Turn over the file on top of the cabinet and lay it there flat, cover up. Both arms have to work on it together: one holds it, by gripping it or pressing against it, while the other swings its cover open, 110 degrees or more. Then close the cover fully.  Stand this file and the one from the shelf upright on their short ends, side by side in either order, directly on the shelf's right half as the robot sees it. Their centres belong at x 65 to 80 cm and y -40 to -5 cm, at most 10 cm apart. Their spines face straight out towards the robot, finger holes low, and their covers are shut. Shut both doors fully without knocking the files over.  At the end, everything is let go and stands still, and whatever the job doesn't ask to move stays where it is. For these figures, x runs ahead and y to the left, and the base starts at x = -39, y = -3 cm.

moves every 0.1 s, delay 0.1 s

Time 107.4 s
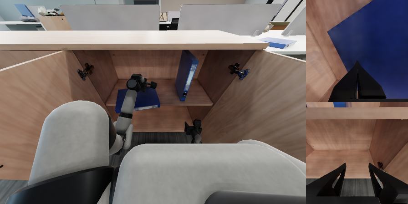C545 R575649344500525597600500500061e571603218 L483605389507592539484540410000e463593284

B483491501
B483491500
B483491500
B483491501
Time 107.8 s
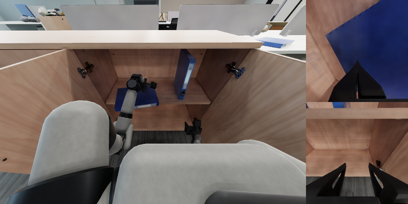C546 R574649338500525597600500500061e569603211 L483605383507592539484540410000e462592278

B483491501
B483491500
B483491500
B483491500
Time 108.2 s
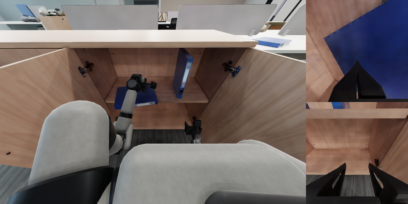C546 R576656339501525597600500499061e570610213 L484612385507592539484540410000e463599280

B483491501
B483490501
B483490500
B483490500
